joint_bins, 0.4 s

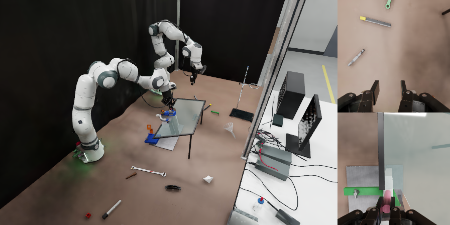R joints 53 20 12 -108 -27 134 -20, 341 50 202, 29 4 -96, 94 14 30, 14. L joints -12 -24 -7 -143 -3 117 -19, 381 401 283, -4 1 -100, 3 -100 -1, 39. Camera 954 -1103 1122, -39 70 -60, 88 48 0

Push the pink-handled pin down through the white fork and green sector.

128 128 128 128 128 127 128 8 128 128 128 128 128 128 128 111
